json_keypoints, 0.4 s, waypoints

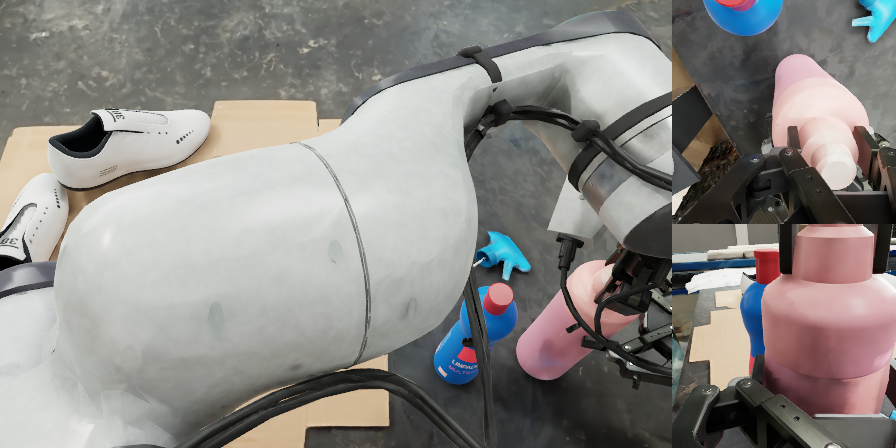R 357 -323 190, 34 93 -13, 94 -35 -4, 81. L 358 -322 267, 1 -1 -100, 86 -52 1, 43. Camera 125 0 855, 49 -4 -87, -8 -100 0
{"right": {"points": [315.9, -434.6, 205.9, 309.5, -305.2, 191.8, 404.4, -340.7, 188.0]}, "left": {"points": [357.6, -320.4, 387.5, 385.3, -338.3, 267.8, 331.2, -305.7, 267.1]}}

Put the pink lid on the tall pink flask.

{"right": {"points": [316.0, -434.4, 205.9, 328.3, -312.0, 191.1, 385.8, -333.5, 188.8]}, "left": {"points": [360.5, -323.1, 380.5, 366.1, -332.1, 260.4, 350.7, -315.7, 260.6]}}
